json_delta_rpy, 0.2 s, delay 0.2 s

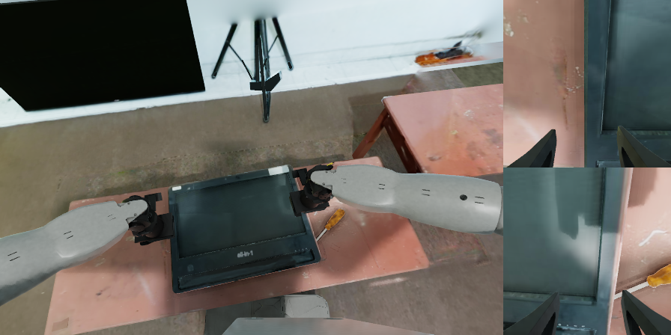R 425 -102 124, 0 5 -100, 23 -97 -5, 51. L 341 334 128, -1 0 -100, 21 -98 0, 49. Base. Camera 162 62 898, 47 0 -88, 0 -100 0

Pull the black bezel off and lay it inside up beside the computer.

{"right": {"position": {"x": 8.6, "y": 1.2, "z": 5.4}, "rotation": {"roll": 0.1, "pitch": -0.9, "yaw": -0.3}}, "left": {"grip": 0.56}}
